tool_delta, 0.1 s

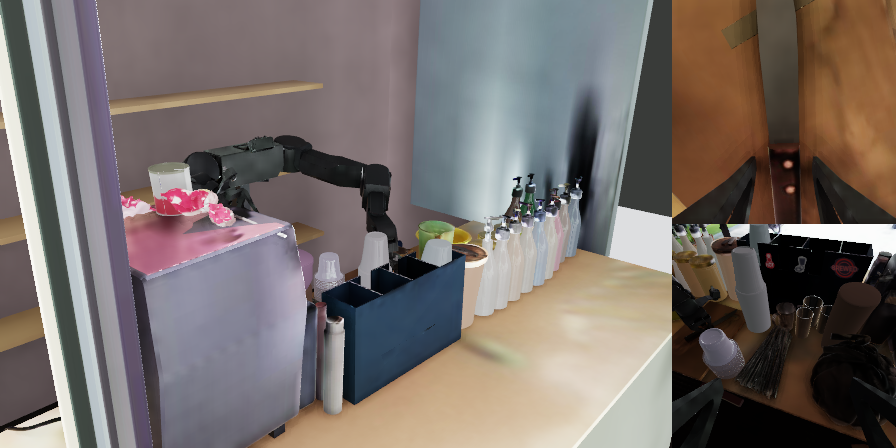R -250 541 1530, 81 44 -39, -44 0 -90, 99. L 149 802 1649, 4 99 -14, -95 0 -31, 44. Base. Camera 829, 0 34 94, 100 0 0

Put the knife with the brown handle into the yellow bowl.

R500500500500500500493 L500500500500500500492 B500500500
